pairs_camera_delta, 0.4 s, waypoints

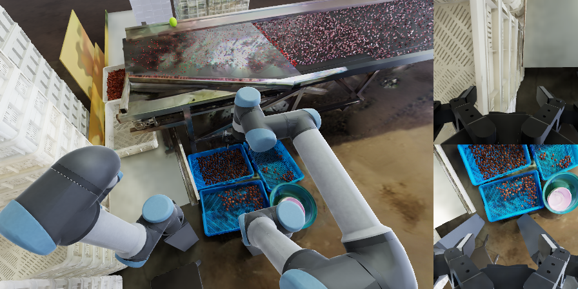R 95 11 794, 0 54 84, 100 7 -5, 85. L -673 352 902, -27 61 74, 91 -10 41, 85. Camera 1292, 0 -56 -83

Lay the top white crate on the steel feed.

R: position x=+0 y=+0 z=+0 | L: position x=-29 y=+11 z=+2 rotation rx=+1.1 ry=+2.6 rz=-2.4 grip=+1
